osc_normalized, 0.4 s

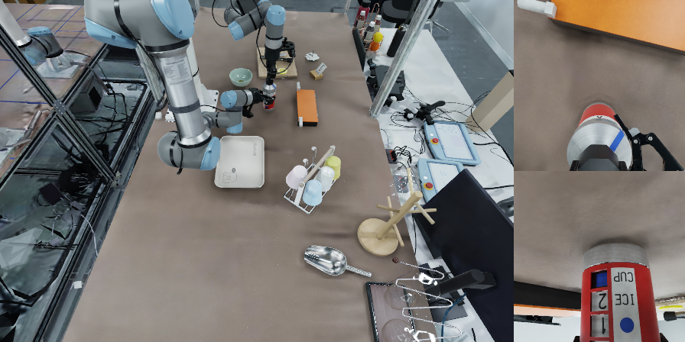R 416 11 87, 61 67 -42, -74 68 0, 68. L 414 9 191, -4 -2 -100, 21 -98 1, 38. Camera 413 -1138 1000, -3 58 -81, 100 6 0

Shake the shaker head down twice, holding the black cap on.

[-0.001, 0.001, -0.016, 0.000, 0.000, 0.000, 0.36, 0.002, -0.001, -0.003, 0.000, 0.000, 0.000, 1.00]
